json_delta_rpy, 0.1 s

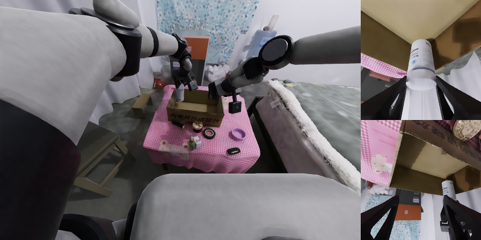R 501 -110 179, 55 16 -82, -28 96 0, 75. L 645 61 151, 32 19 -93, -52 85 0, 47. Base. Camera 65 59 461, 70 1 -72, 0 -100 -1

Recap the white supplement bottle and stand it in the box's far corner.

{"right": {"position": {"x": 0.5, "y": 0.0, "z": 0.8}, "rotation": {"roll": 0.1, "pitch": 0.0, "yaw": -0.1}, "grip": 0.84}, "left": {"position": {"x": 0.3, "y": 0.5, "z": -2.6}, "rotation": {"roll": 0.2, "pitch": 0.1, "yaw": 0.0}, "grip": 0.03}}
